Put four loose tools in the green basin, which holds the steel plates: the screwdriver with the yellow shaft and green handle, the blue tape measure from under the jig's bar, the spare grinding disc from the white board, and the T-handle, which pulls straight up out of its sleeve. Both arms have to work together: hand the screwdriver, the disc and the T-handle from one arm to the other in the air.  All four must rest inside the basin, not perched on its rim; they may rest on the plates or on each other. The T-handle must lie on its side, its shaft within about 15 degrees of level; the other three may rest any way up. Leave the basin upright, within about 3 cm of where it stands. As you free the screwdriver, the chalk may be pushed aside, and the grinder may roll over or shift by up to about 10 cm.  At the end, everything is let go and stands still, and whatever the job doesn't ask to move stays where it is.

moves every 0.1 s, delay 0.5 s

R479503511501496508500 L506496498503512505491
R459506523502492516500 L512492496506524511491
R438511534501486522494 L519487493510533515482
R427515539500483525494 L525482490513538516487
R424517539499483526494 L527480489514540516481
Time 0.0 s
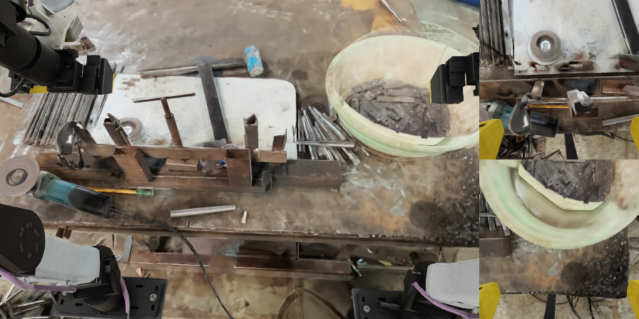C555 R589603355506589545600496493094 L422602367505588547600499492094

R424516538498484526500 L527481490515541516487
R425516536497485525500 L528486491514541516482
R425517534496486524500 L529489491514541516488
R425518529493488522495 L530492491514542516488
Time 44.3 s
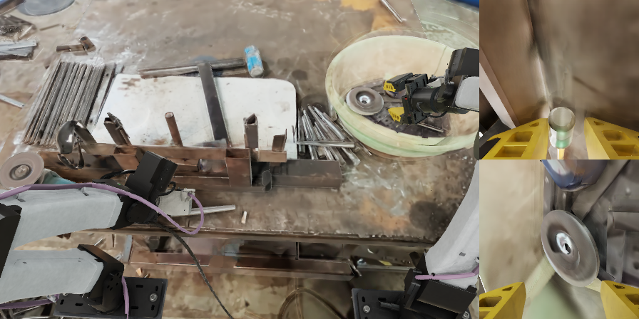C555 R590660411458564565533577445055 L442676354480579558489557419025

L500502502500499500494
L500502502500499500494
L500502502500499500504
L500502502
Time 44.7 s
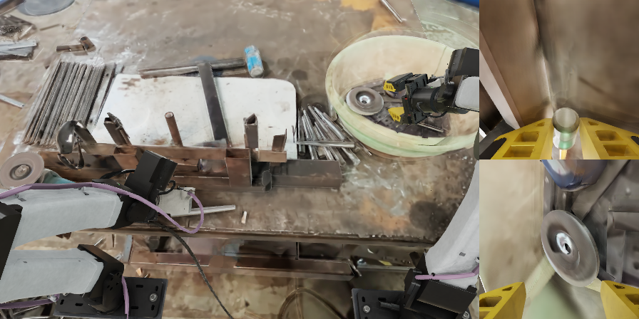C555 R590660411458564565533577445055 L442676354480578559490558419019

L500502502
L500502502
L500502502
L500502502
L500502502
R498489496499496498500 L505498496499496497500
R496477491499492496500 L509495489499493495500
R496456491502488492500 L519489488500491494500
R497435494507486489500 L529484488501489492500
R495424490511482486500 L545484489501491493500
R492425484512480484500 L554485489500492496500
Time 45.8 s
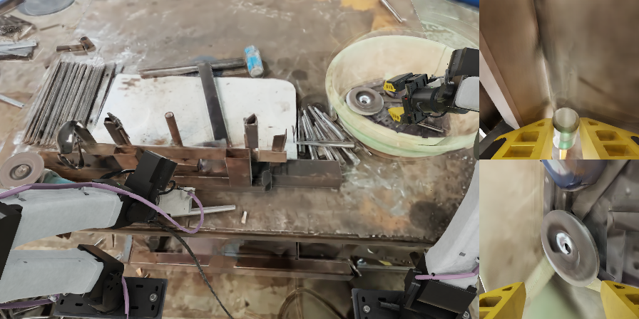C555 R590660410458564564533577445055 L442676354480578559490558419019

R486435473510477482500 L558483488499492500500
R482443466509475481500 L556477489501490503500
R478447461510473480494 L553466491506488504500
R476446459511472479494 L550460491510487505500
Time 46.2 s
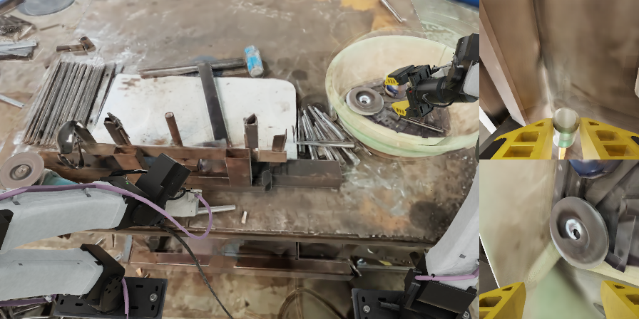C555 R589651409456566560542575449055 L448673351480579558492558419019

R473445459512471479494 L546451488516488506500
R471444459512471478500 L543445486520490507500
R470448458512472478500 L540437485523495507500
R470453457511473478500 L538431486526498507500
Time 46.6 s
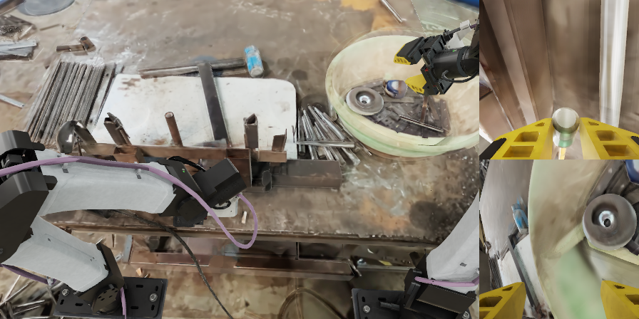C555 R586630404455567559563571468054 L472668348482581556493556417019

R468460456510475479500 L531424490526504507500
R468464456509477479500 L526419493526509507500
R465469455508479480500 L519415496525513507500
R464471455508481480500 L518414498524516506500
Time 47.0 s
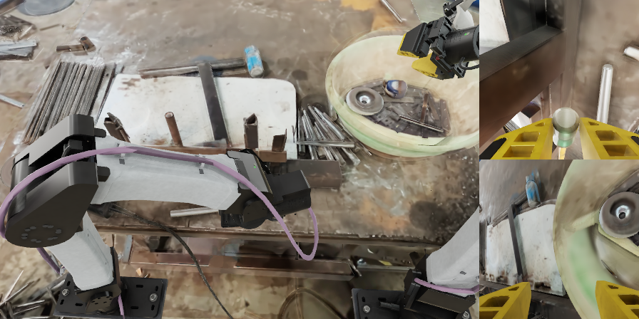C555 R578613394453568556581559495047 L494654343480574564499565424019

R463475455508482480500 L521426499522519510500
R463478455508483480500 L523437500520521513500
R464480456508484481500 L525451502518521516500
R465480457509486481500 L528460502517521517500
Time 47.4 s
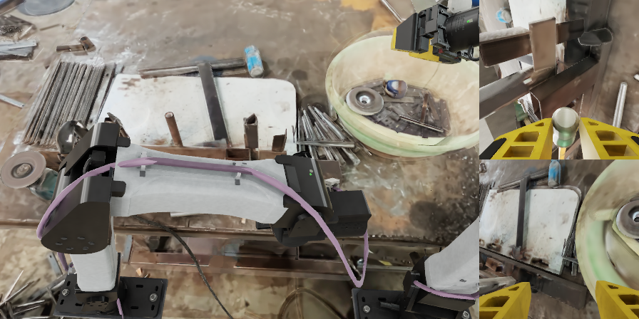C555 R567599382452571552588542522047 L510633337486561578498579438019

R464478461510487482500 L531467503516521518500
R463475465512488484500 L533471503515521517500
R463483473511490488495 L533475503515521518500
R462494479508492491495 L533480503515521518500
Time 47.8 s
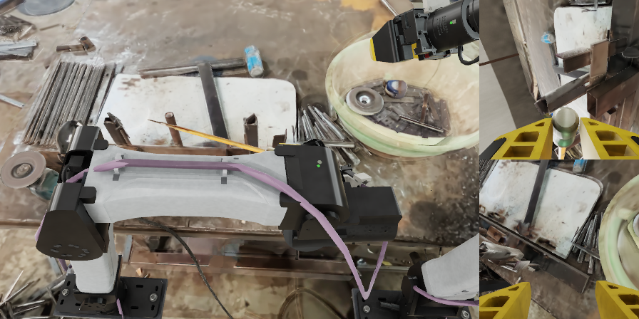C555 R552591369454575548586525544047 L518615335499548588484586452019

R471506489504497494495 L531483504514519517500
R477514499503501496500 L529484505513516514500
R486514505502504498500 L523483505511512509500
R488508505503503499500 L518483503509509505500
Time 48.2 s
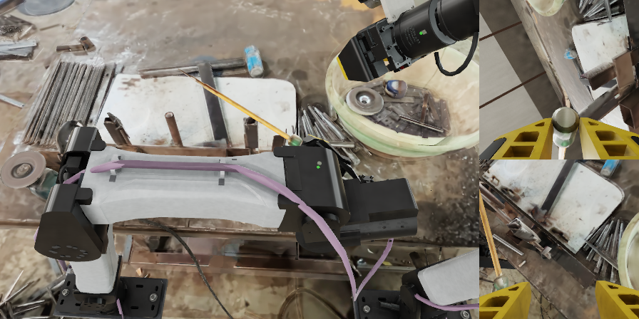C555 R535585355455577546577506564046 L528611334510541591458584466019

R493498505505503501500 L511484503506505501500
R497495505505503502500 L506484503504502498500
R500495505504503501500 L502485502503500497500
R501493503504502501500 L501486502502500496500
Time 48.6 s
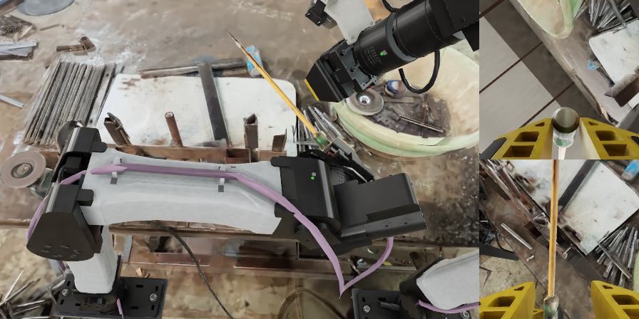C555 R524588349457579543571501571040 L537613334521536591437576484019

R501493503504502501500 L500486502502499496500
R501493503504502501500 L500487502502499496500
R501494502504502501500 L499488502501499496500
R500495500 L499488501501499496500
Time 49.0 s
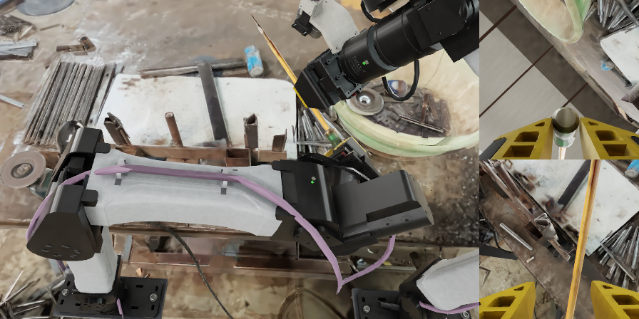C555 R521591350458580543571500570040 L540613334525534591432572492019

R500498500 L499490501501499497500
L500493501
R500503501 L500495501
R500503500 L500496501
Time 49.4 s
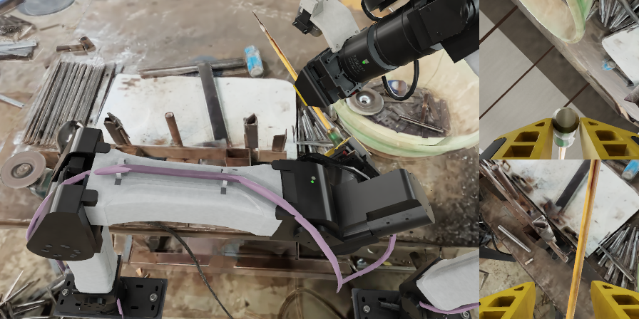C555 R521590350458579545572499569040 L540612334525533591432573493019

L500498501
hold
hold
hold
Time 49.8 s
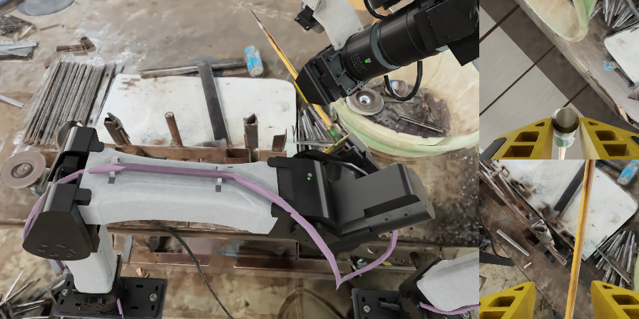C555 R521589350457577547573498569040 L540610334526532591433574493019

hold
R497506510500504501493
R494513520501509502493
R492521525500510501491
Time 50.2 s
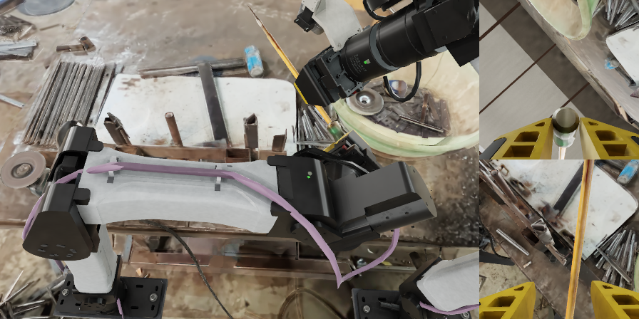C555 R521589350458577547573498569040 L540609334526532591434575493019

R491524525500510501494
R491519521500508500494
R492516518500506500500
R494508513501504500500
R496505508
